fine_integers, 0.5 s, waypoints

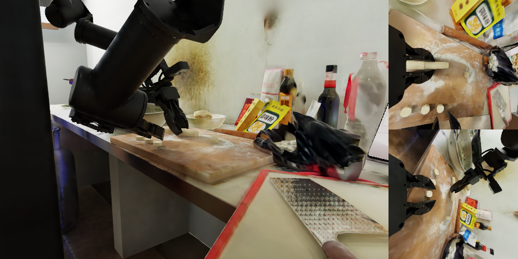R 146 47 59, 82 37 -44, 40 -92 -2, 34. L 299 142 38, 15 -48 -86, -95 -30 1, 23. Camera -216 -619 208, 59 79 -18, 80 -60 0
14636,4738,5869,-24365,-4964,-15156,3426,29898,14236,3844,22348,-16297,5975,2317

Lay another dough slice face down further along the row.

21036,4935,7869,-26970,3495,-8766,3508,29921,14237,3842,22347,-16294,6063,2060
